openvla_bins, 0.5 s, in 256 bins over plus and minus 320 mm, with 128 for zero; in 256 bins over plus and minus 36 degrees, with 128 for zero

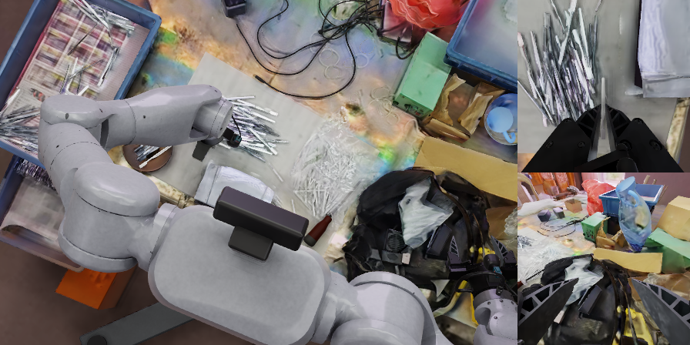R 452 143 1463, 0 -69 73, 100 -1 -1, 78. L -112 -80 1638, 0 16 99, -42 89 -14, 6. Camera 1641, 0 -16 -99

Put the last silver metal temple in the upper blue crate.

128 128 128 128 128 128 255 128 127 118 128 128 128 6
